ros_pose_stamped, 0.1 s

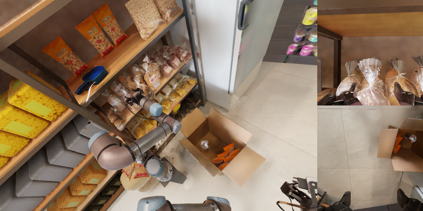R 369 -317 1105, 48 -1 -88, -1 100 -2, 88. L 256 678 1160, -9 100 -1, 100 9 0, 72. Camera 165 -101 1802, 18 60 -78, 67 -65 -35
right_pose: {position: {x: 0.3695, y: -0.3165, z: 1.1053}, orientation: {x: -0.008, y: 0.969, z: -0.009, w: 0.248}}
right_gripper: {position: 0.0876}
left_pose: {position: {x: 0.2556, y: 0.6780, z: 1.1605}, orientation: {x: -0.479, y: -0.524, z: -0.477, w: 0.518}}
left_gripper: {position: 0.0723}

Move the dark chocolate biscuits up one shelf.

left_pose: {position: {x: 0.2447, y: 0.7324, z: 1.1632}, orientation: {x: -0.477, y: -0.523, z: -0.478, w: 0.520}}
left_gripper: {position: 0.0724}
